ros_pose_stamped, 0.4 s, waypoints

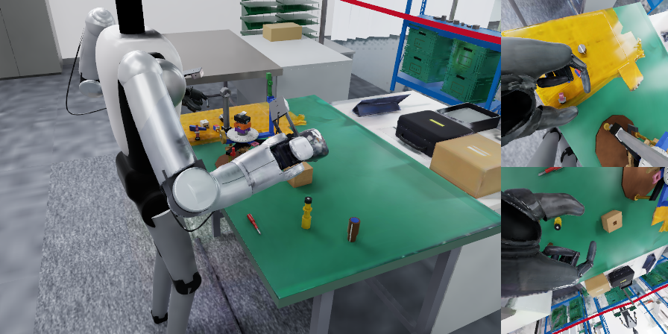R 399 -320 245, 13 71 -70, 98 -1 17, 50, tips 80 126 74, 41 142 147, 26 99 68, 2 107 72, -20 113 68. L 343 295 143, 32 -81 -49, -92 -38 3, 31, tips 51 -124 91, 6 -131 147, -8 -97 68, -29 -99 69, -49 -97 67. Camera -161 -1176 768, 38 77 -51, 90 -44 0
right_pose: {position: {x: 0.3993, y: -0.3205, z: 0.2448}, orientation: {x: -0.629, y: -0.672, z: -0.328, w: 0.212}}
right_gripper: {position: 0.0495}
right_thumb: {thumb_x: 0.0797, thumb_y: 0.1263, thumb_z: 0.0738}
right_index: {index_x: 0.0413, index_y: 0.1421, index_z: 0.1465}
right_middle: {middle_x: 0.0259, middle_y: 0.0995, middle_z: 0.0683}
right_ring: {ring_x: 0.0017, ring_y: 0.1068, ring_z: 0.0716}
right_little: {little_x: -0.0205, little_y: 0.1131, little_z: 0.0677}
left_pose: {position: {x: 0.3425, y: 0.2953, z: 0.1433}, orientation: {x: 0.722, y: -0.473, z: 0.413, w: 0.290}}
left_gripper: {position: 0.0309}
left_thumb: {thumb_x: 0.0512, thumb_y: -0.1239, thumb_z: 0.0910}
left_index: {index_x: 0.0059, index_y: -0.1312, index_z: 0.1472}
left_middle: {middle_x: -0.0084, middle_y: -0.0966, middle_z: 0.0677}
left_ring: {ring_x: -0.0294, ring_y: -0.0993, ring_z: 0.0693}
left_little: {little_x: -0.0492, little_y: -0.0973, little_z: 0.0674}

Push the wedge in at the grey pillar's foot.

right_pose: {position: {x: 0.3993, y: -0.3205, z: 0.2446}, orientation: {x: -0.629, y: -0.673, z: -0.327, w: 0.212}}
right_gripper: {position: 0.0534}
right_thumb: {thumb_x: 0.0791, thumb_y: 0.1267, thumb_z: 0.0734}
right_index: {index_x: 0.0412, index_y: 0.1414, index_z: 0.1463}
right_middle: {middle_x: 0.0259, middle_y: 0.0994, middle_z: 0.0685}
right_ring: {ring_x: 0.0016, ring_y: 0.1069, ring_z: 0.0714}
left_pose: {position: {x: 0.3051, y: 0.3970, z: 0.0616}, orientation: {x: 0.859, y: -0.393, z: 0.297, w: 0.139}}
left_gripper: {position: 0.0355}
left_index: {index_x: 0.0060, index_y: -0.1305, index_z: 0.1469}
left_little: {little_x: -0.0492, little_y: -0.0974, little_z: 0.0673}
